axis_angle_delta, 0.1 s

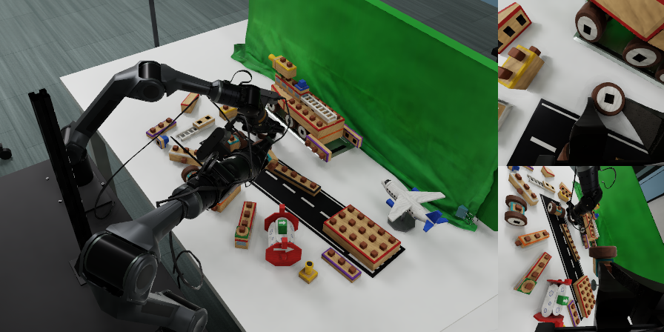R 296 -129 242, 75 47 -47, 61 -21 76, 13. L 517 164 18, 42 26 -87, 52 -85 -1, 51. Camera -192 -832 994, 41 62 -67, 84 -55 0

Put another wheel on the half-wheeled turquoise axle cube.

right position: 0.0 0.0 0.0; rotation: 0.08 -0.91 -0.41 0.1; gripper: 0.0
left position: 0.1 0.1 0.0; rotation: -0.58 -0.82 -0.03 0.5; gripper: 1.0
